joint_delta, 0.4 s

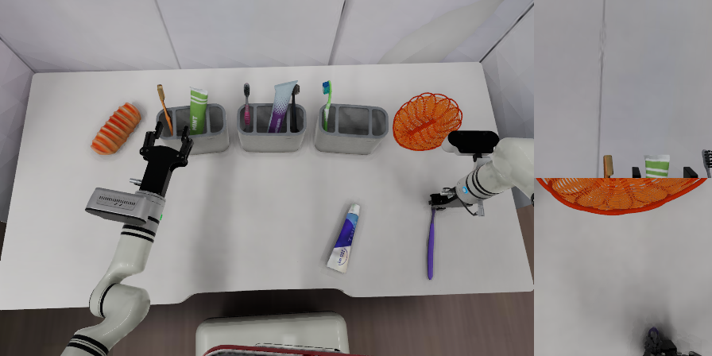R joints 39 87 -120 -36 -111 -66 179, 350 -395 7, 0 0 -100, -2 -100 0, 0. L joints 7 -114 119 76 147 -25 -167, 465 199 189, 98 -21 -8, -20 -98 3, 48. Camera 151 21 877, 30 -1 -95, -2 -100 1

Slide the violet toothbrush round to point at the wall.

R504502486423478478582500 L500500500500500500500501
